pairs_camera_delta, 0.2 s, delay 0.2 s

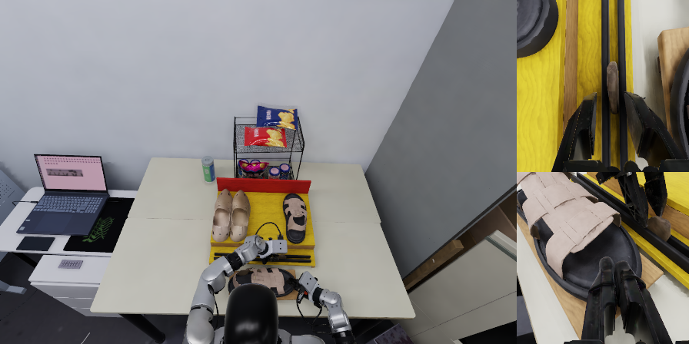R 124 414 974, -74 -12 66, 59 -60 54, 0. L 76 340 1057, 55 47 69, -2 83 -55, 27. Camera 1065, 3 -67 -74

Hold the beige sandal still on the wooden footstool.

R: position x=+2 y=+11 z=+5 rotation rx=-2.5 ry=+0.6 rz=+0.0 | L: position x=-1 y=+3 z=+2 rotation rx=-0.4 ry=-0.2 rz=+0.3 grip=-1
